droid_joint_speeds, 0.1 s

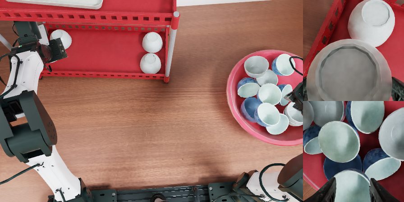R joints -43 90 74 -66 -15 6, 259 -418 167, 27 9 -96, -69 -68 -26, 35. L joints 13 120 91 -29 0 -4, 513 370 101, 52 12 -84, 28 -96 3, 79. Camera 33 38 899, 33 -2 -95, -6 -100 0

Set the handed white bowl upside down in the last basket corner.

[-0.01, 0.07, -0.17, 0.16, -0.09, -0.02, 0.63, -0.01, 0.03, -0.08, 0.08, -0.01, -0.02, 0.61]
